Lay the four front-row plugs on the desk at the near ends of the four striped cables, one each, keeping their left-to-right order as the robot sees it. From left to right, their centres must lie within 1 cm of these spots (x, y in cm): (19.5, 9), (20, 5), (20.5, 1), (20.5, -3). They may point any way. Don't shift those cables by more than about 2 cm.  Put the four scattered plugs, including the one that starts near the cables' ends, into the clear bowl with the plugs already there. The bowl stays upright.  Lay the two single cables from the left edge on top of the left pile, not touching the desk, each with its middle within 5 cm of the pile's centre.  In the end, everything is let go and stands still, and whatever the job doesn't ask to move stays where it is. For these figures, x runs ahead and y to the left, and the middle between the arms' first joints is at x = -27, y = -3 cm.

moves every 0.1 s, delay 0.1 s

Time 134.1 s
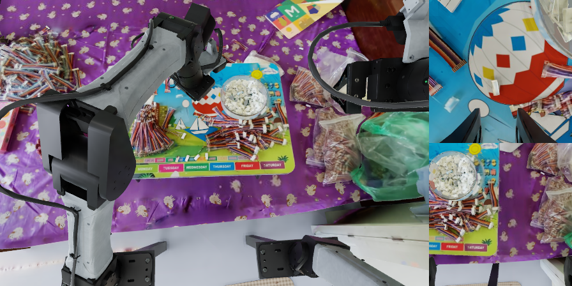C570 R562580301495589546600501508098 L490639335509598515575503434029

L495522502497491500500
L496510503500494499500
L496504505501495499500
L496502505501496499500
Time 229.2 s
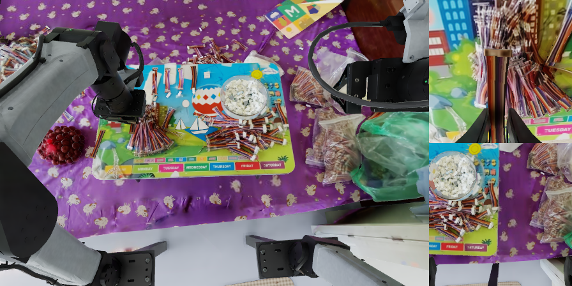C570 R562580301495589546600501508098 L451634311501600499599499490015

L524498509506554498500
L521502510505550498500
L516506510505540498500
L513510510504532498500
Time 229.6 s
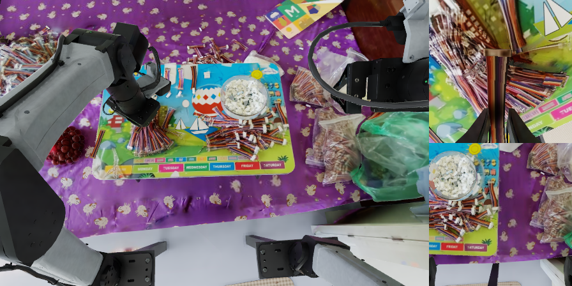C570 R562580301495589546600501508098 L457634311501600500582499443015

L510512509503521498500
L507514506502514498500
L506512505501508498500
L506508505501506498500
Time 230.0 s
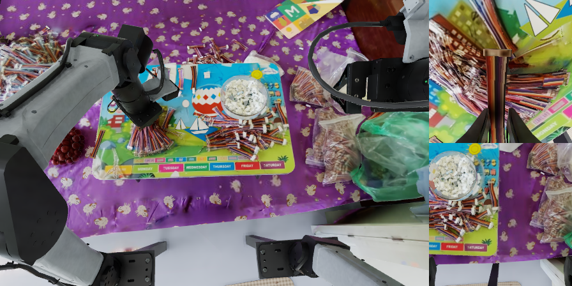C570 R562580301495589546600501508098 L459636312501600502570500429015

L506506506501504498500
L506505505501504498500
L506505505501503498500
L506504505501503498500
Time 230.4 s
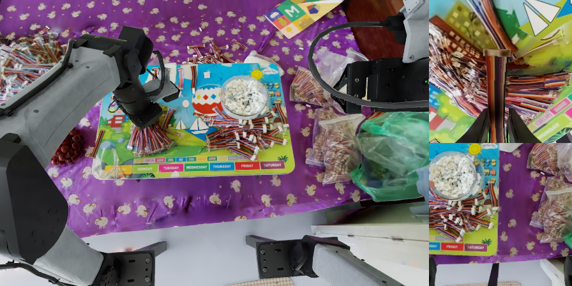C570 R562580301495589546600501508098 L459637313501600502569500428015

L506504505501503498500
L506505505501503498500
L506504505501503498500
L506504504501503498500
L505504504501503498500
L505504504501503498500
L505505504501503498500
L506510505501503498500
L506516505501503498500
L506520504500503498500
L506522505500503498500
L506518506501503498500
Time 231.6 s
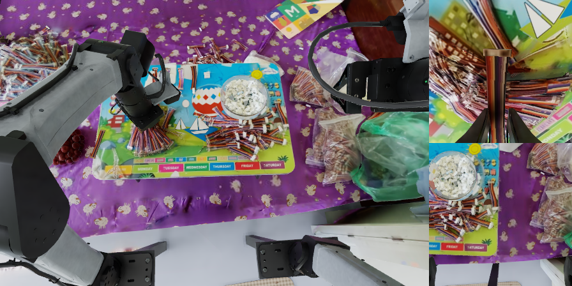C570 R562580301495589546600501508098 L459640312501600501569500428015

L507514506502503497500
L507509506502503497514
L506506505502503497509
L506504505501503498500
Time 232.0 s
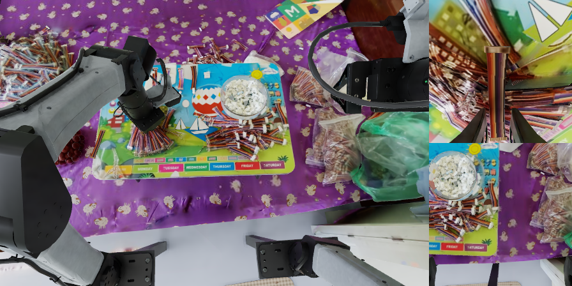C570 R562580301495589546600501508098 L459643313501600501569500428023

L506504504501503498500
L506494503501502498500
L506484503501502498500
L494468500501496498500
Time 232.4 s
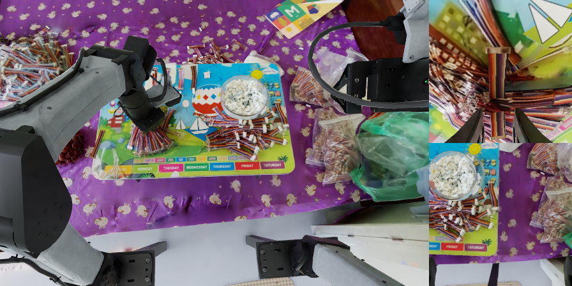C570 R562580301495589546600501508098 L459643313501600501569500427025

L482453498501490498500
L457458490502483498506
L435467483502477498507
L427484478501473498508
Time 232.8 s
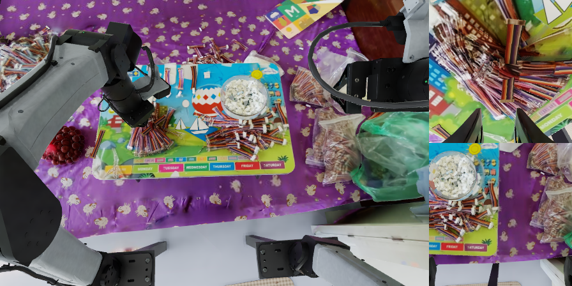C570 R562580301495589546600501508098 L451633312501600502576500435029

L430498477499472498500
L446512482499473498505
L457520488501474499500
L474525496503478499500
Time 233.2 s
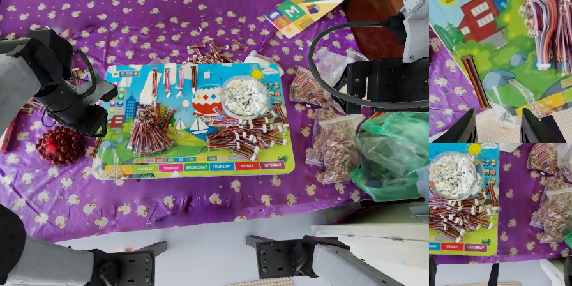C570 R562580301495589546600501508098 L427634303501600498593498463036

L485527504505480500500
L493522511506486501500
L496520513506491501500
L497513512505495500500
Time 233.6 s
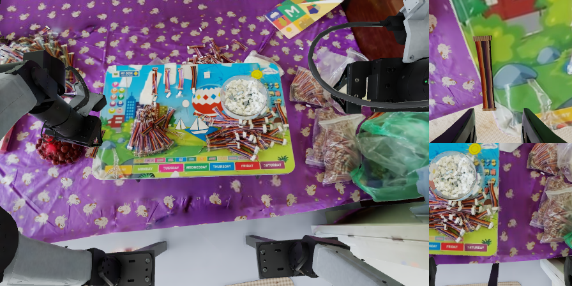C570 R562580301495589546600501508098 L423641300501600498598498480037

L497509510504497500500
L498506508503498500500
L498505506
L498505505
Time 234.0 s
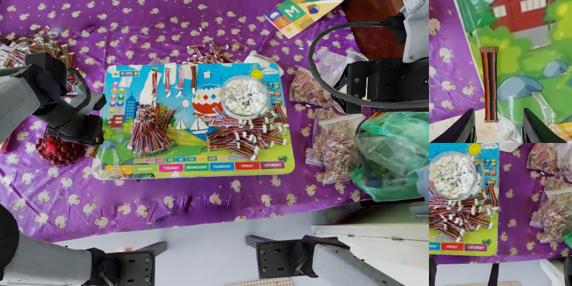C570 R562580301495589546600501508098 L423643302501600501599499483037

L499504504
L499504504
L499504504
L499504504
L499504504
L499504503
L499503502
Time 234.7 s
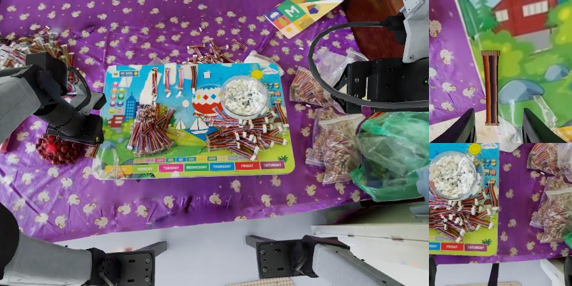C570 R562580301495589546600501508098 L422644302501600501599500483037

hold
hold
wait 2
L497506499
L495512497
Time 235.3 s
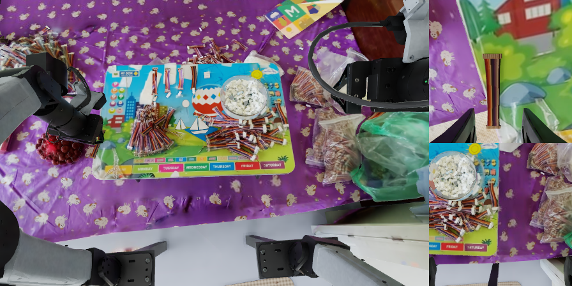C570 R562580301495589546600501508098 L422644303500600502599500484037

L496515497
L498515499
L500513503
L501512503
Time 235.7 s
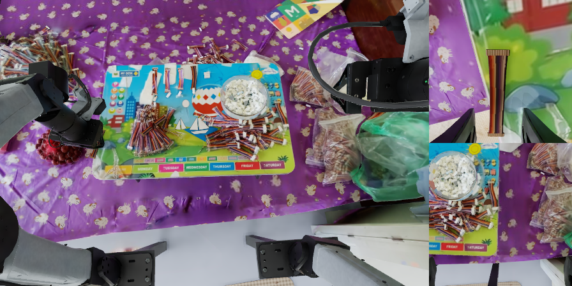C570 R562580301495589546600501508098 L421649301501600500599499486037

L501511502
L501509501
L501508502501502500495
L501510499500502499495
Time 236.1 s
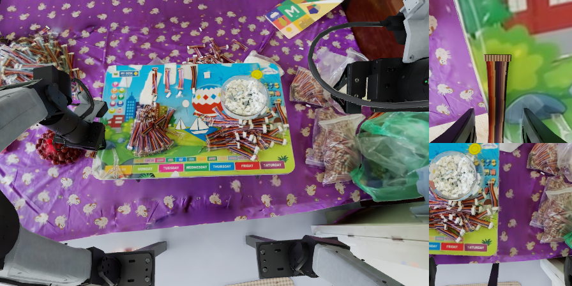C570 R562580301495589546600501508098 L421652301501600501599499486036

L501509500501502500494
L500509500501502500494
L499509500500502501494
L498509500500502501494
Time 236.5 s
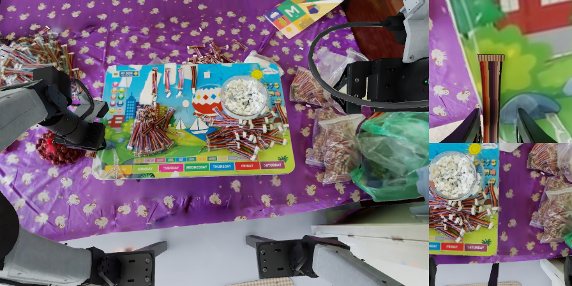C570 R562580301495589546600501508098 L422652301503600501599497486028

L497509500500502502494
L497509500500502502494
L498509500500502502494
L498509499500502501494
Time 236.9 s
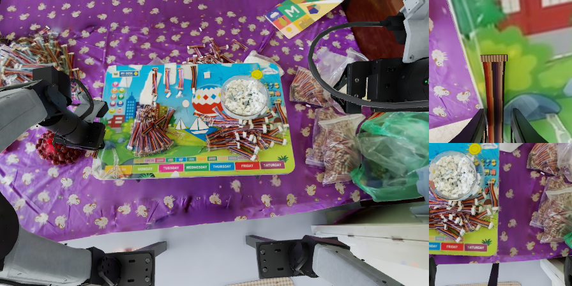C570 R562580301495589546600501508098 L422652301503600502599497486020

L499509499499502501494
L499509499499502501494
L500509498499502501494
L500509498499502501495
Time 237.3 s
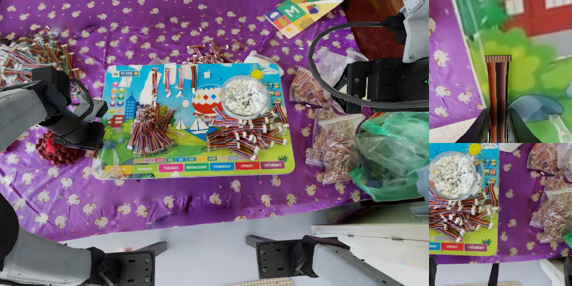C570 R562580301495589546600501508098 L421652301502600502599498486016

L500509498499502500495
L500501498499502500507
L500493498
L501472498499507501500
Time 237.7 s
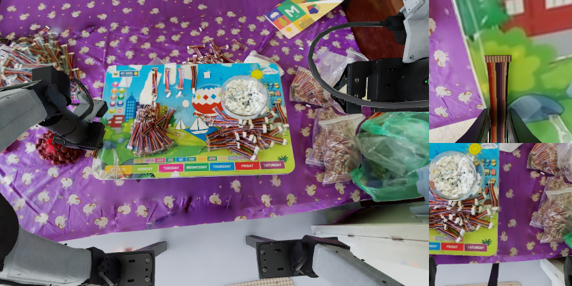C570 R562580301495589546600501508098 L421652301502600502599498486015

L503452500500511501500
L521439505501517501500
L541434508503522501500
L563451507501527500500
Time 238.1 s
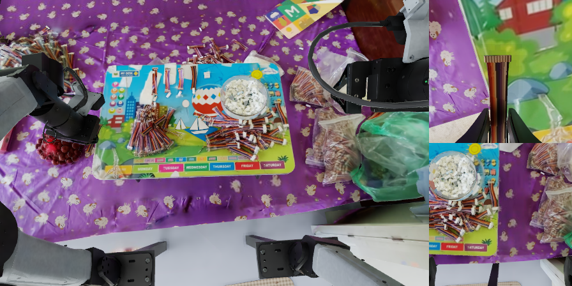C570 R562580301495589546600501508098 L423641303502600502598499478015

L574470505500528500500
L570485504499527500500
L565490506500527500500
L555495509500525500500
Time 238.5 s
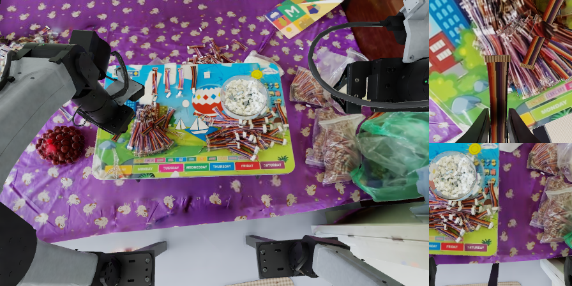C570 R562580301495589546600501508098 L446633306502600503587499450015

L548500510501524500500
L537506508501521500500
L530510507501519499500
L519511508502513499500
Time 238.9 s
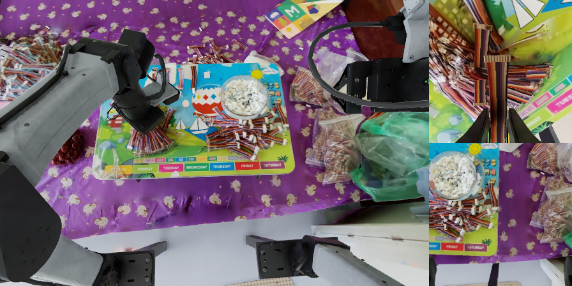C570 R562580301495589546600501508098 L461635308502600500573499432015

L512510508503509499500
L508505507503506499500
L506502503502504499500
L504501501501504499500
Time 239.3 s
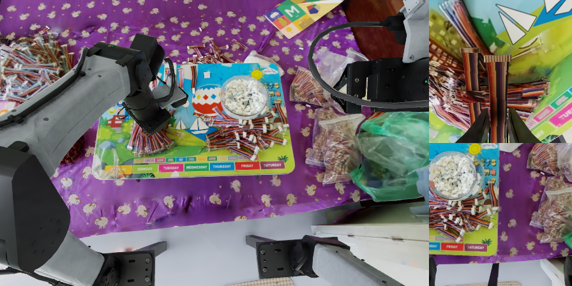C570 R562580301495589546600501508098 L464638310502600502569500428015

L504500500501504499500
L504500499500504499500
L504499499500503499500
L505499500500503499500
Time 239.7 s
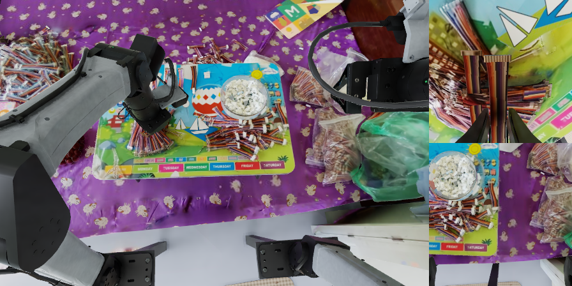C570 R562580301495589546600501508098 L464639310503600502569500427015

L505499499500503499500
L505499499500503499500
L505499499500503499500
L505499499500503499500
L505499500500503499500
L503499500
L503502499
L503506499
L503509498
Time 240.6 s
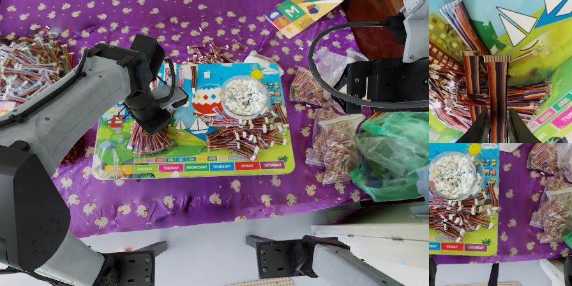C570 R562580301495589546600501508098 L464639310503600502568500427015

L503511497
L503509499
L503507500
L503503501501502499514
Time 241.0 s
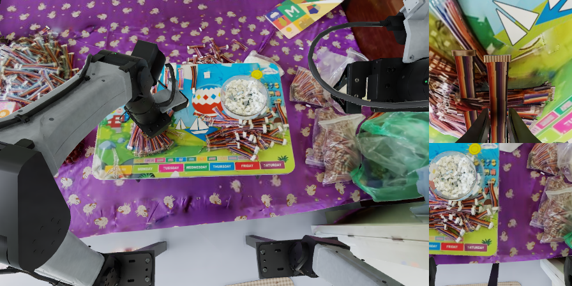C570 R562580301495589546600501508098 L464642309502600502568500427015

L503501500501502499509
L503500500
L503498499
L503489499501500499500
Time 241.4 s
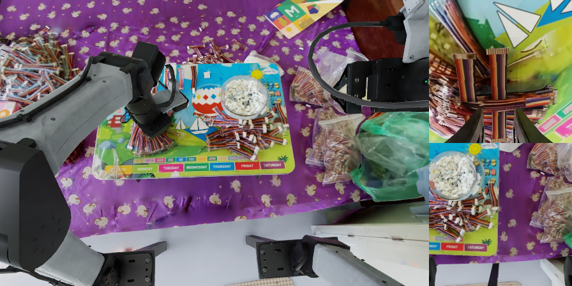C570 R562580301495589546600501508098 L464643310503600502568500427025

L503479499501498498500
L497458496504491496506
L492437494508484494506
L471431483512477492510
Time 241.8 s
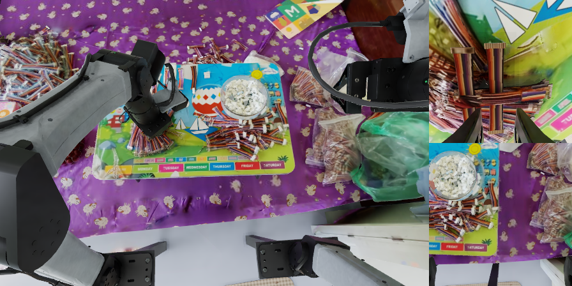C570 R562580301495589546600501508098 L463639308503600502570499428028

L451436474514471490507
L440458466511471491506
L444478464508473491500
L462490473505482493500
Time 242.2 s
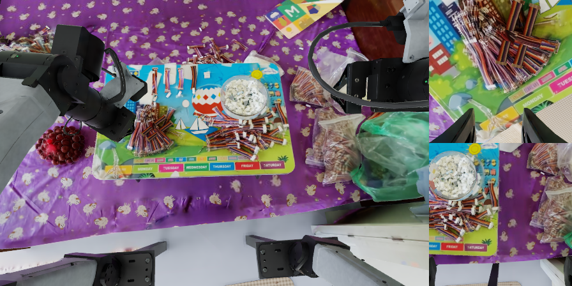C570 R562580301495589546600501508098 L447621301508598518587502451038

L475492483504489494500
L490491494504495496500
L497493498504499497500
L502494498503501498500
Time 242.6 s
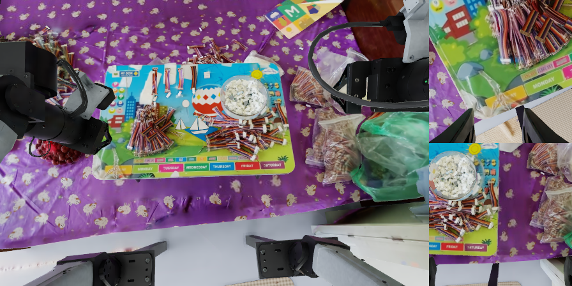C570 R562580301495589546600501508098 L438621295509597521594499465039

L502494499503501499500
L501493500504501499500
L501493500504501499500
L501493500504501499500
L500492501504501500500
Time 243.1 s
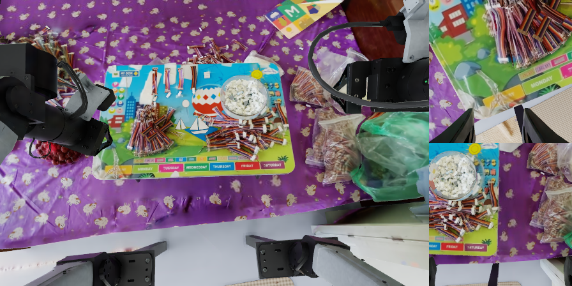C570 R562580301495589546600501508098 L438621294510597520593498464039

L500492501504501500500
L500493501503500500500
L500495501
L500495501
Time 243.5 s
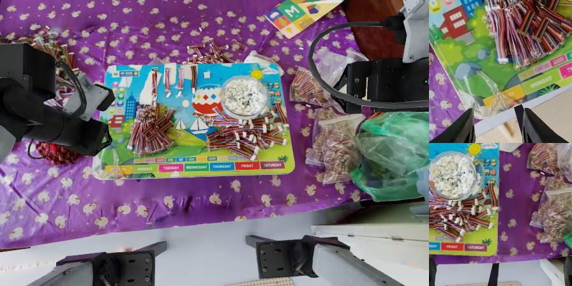C570 R562580301495589546600501508098 L438620294510597521593498464039

L500495501
L500495501
L500495501
L500495501
L500495501
L500496501
L500498501
hold
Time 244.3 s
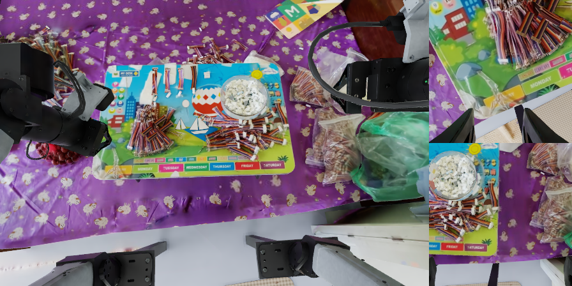C570 R562580301495589546600501508098 L438619294510597523593499464039

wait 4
L505501507500498500500
L511502513500495500500
L524505527500492500500
L534508539499489500500
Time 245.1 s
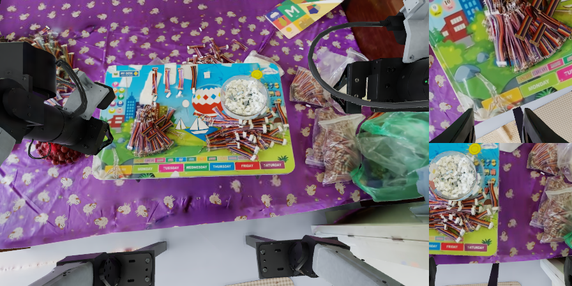C570 R562580301495589546600501508098 L440619295511597523594498465039

L543512552499485501500
L547514560499482502500
L550515564500479502495
L551515565500478502495
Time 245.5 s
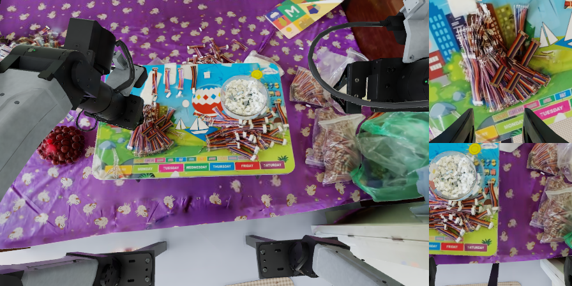C570 R562580301495589546600501508098 L456623311510597522596496473038

L549515561500477503494
L547515558499477503500
L540520548498478503495
L535525540496479504500
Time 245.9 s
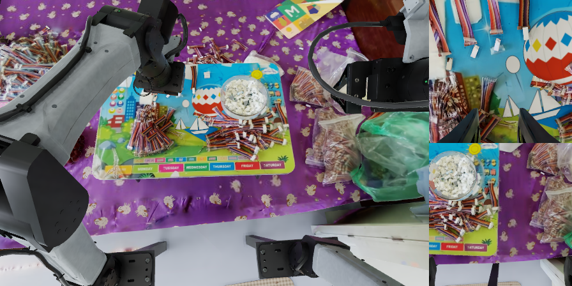C570 R562580301495589546600501508098 L476626332507597525599495489031

L524534527495482505500
L517540519494484505500
L507543507494488505500
L502542503496491505500
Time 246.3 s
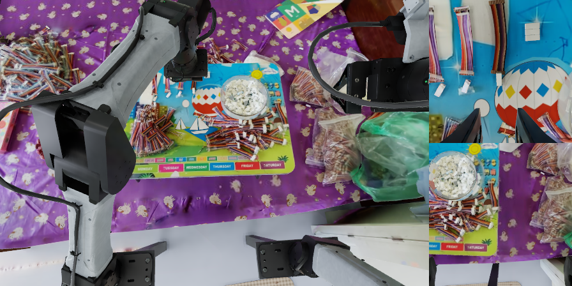C570 R562580301495589546600501508098 L486634343504597524600495504028

L499535500498494505500
L499531500499497505500
L499525500499498505500
L499520500499499505500
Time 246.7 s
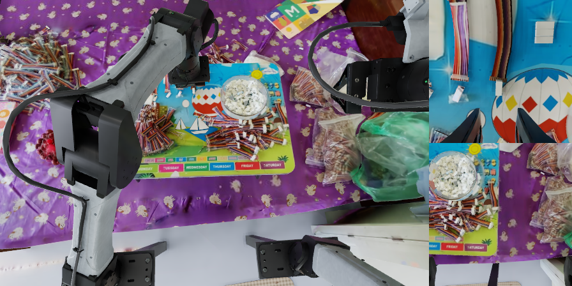C570 R562580301495589546600501508098 L486640344502597522600496509028

L499518499499499505500
L498519498498499505500
L498519497497499505500
L498518497497499505500
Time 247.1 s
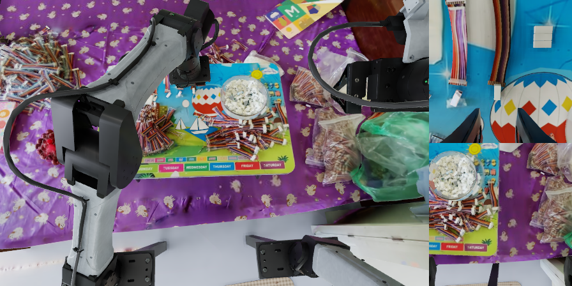C570 R562580301495589546600501508098 L486641345503597524599495509028

L498518497497499505500
L498518497497499505500
L498517497497499505500
L498517497497499505500
